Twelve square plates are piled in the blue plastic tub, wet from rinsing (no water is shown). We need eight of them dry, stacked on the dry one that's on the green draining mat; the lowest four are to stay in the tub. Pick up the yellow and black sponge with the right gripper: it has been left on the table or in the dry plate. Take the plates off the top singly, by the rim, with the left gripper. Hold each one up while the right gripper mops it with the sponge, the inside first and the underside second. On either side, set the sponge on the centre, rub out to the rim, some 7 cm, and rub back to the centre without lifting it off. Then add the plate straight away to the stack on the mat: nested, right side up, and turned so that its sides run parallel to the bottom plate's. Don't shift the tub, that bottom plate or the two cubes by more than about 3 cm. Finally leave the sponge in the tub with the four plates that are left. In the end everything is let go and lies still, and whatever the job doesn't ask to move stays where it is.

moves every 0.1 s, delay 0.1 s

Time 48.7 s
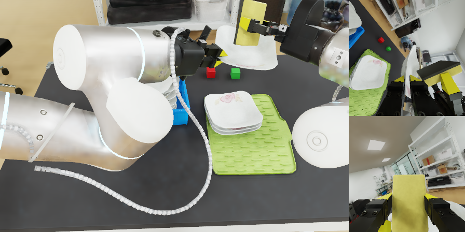C545 R544586406435506576571540558056e633538291 L529600396572540557542410509008e399552305

L498495502
L498497502
L498497502
L498497502
L498497501
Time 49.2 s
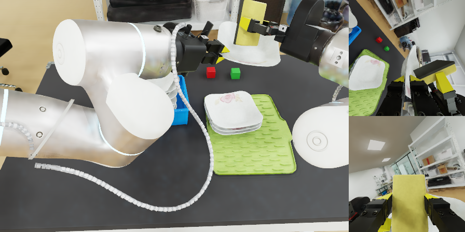C545 R544586406435506576571540558056e633538291 L529599396573539556542410509008e400551304

L499498500
hold
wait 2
R499509502499499500490
R498518504497499500490
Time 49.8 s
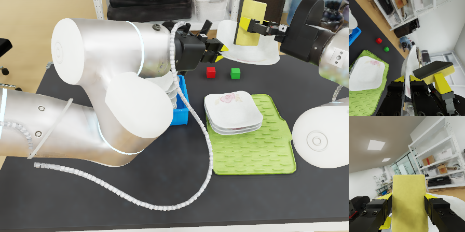C545 R544586406434506575571540558056e633538291 L528598396573539557542410508008e399551304

R510516510496500501490
R519507514497499502490
R528500518499500503490
R532499520499502503490
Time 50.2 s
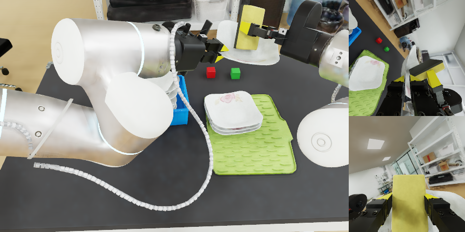C545 R546590410432508573568544559056e638543293 L528598396573539557542410509008e399551304

R529493517
R527485515
R526485514
R526491515
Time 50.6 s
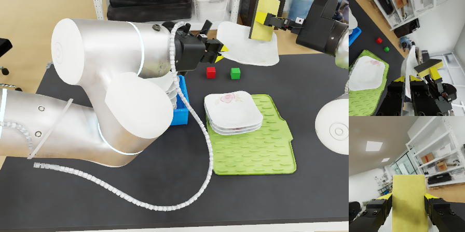C545 R557586416433507574568545558056e646548291 L528598396573539557542410509008e399551304

R510503505499500502490
R495509496498500503490
R480515488
R472518485499499501490
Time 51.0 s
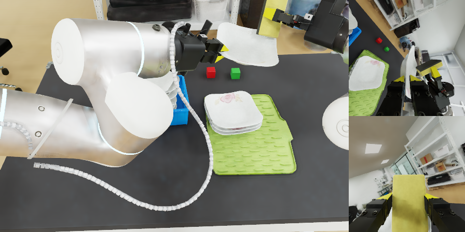C545 R559587417433506574567548556056e648549292 L528598396573539557542410509008e399551304

R471515483
R472509483498498500490
R473503482
R474502482499499500490
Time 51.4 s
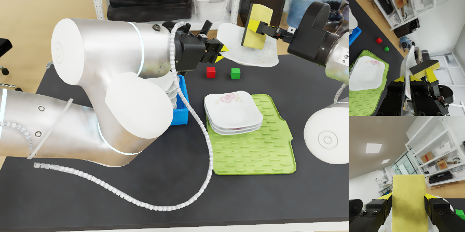C545 R550592412433506574566550556056e641546294 L528598396573539557542410509008e399551304

R491490485499500499490 L500500501498500498493
R509479488500502497490 L499499502495500496493
R517478494501503498490 L499499502495500497493
R521482493499502498490 L497499502493499495492
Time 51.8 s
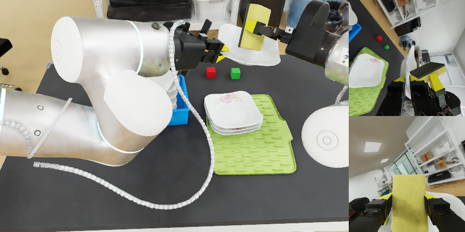C545 R548588407434508575568549554056e639540289 L529598396574539555539409512008e398552304

R529488491497503496490 L498499502491499493493
R536484491498504496490 L498500502490500493492
R535488489497504496490 L498501501489500492493
R537493488496504495490 L497500502488499491493
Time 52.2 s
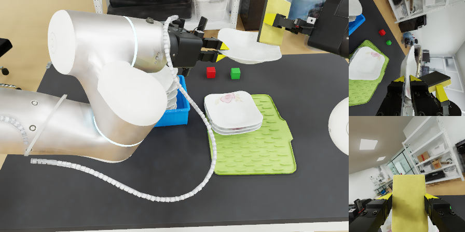C545 R559584404438515577573547550056e644534278 L529598396577539550531408524008e395554304

R531494489496503496490 L498501502489500492492
R527503489496503495490 L498501501488500491493
R525517488495504493490 L498500502485499489493
R514527487494504493490 L497501502485499489493
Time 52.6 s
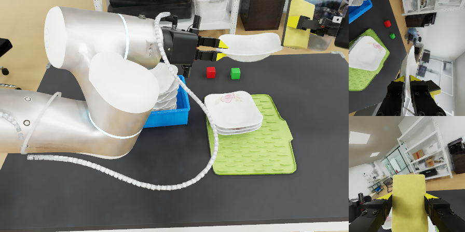C545 R572587399444527578580544542056e647528266 L529598397583537543517412544008e391558306

R504531487495504493490 L497501502486500490493
R498524490497502495490 L498501501490500493492
R496525488497502494490 L497500502490499493493
R498530486497503493490 L499500501487500490493
